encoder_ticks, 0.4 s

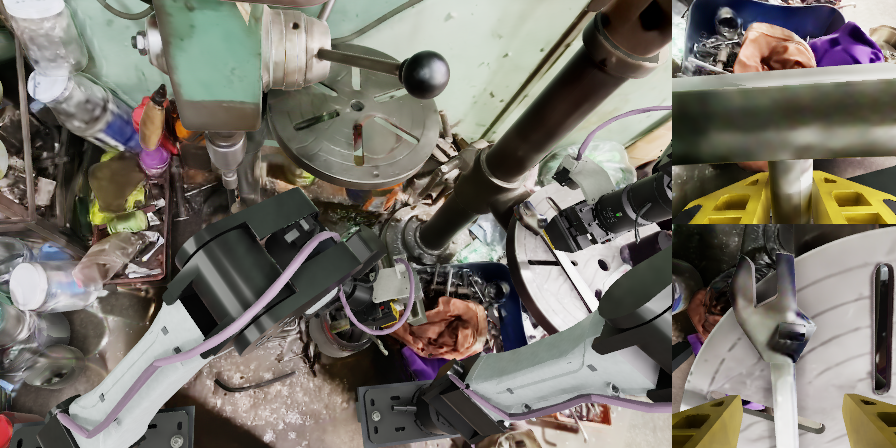R joints -49 100 78 -63 -7 -69, 237 -463 499, 15 0 -99, 34 -94 5, 53. L joints -56 136 56 33 34 18, 173 -215 310, -16 -78 -60, -98 6 18, 20. Camera 21 39 1013, 41 -21 -89, -10 -98 19
1496,3182,2941,1334,1972,1266,53,1406,3594,2690,2422,2437,2252,20

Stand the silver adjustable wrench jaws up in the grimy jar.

1496,3182,2941,1334,1972,1266,52,1397,3604,2725,2505,2471,2250,0
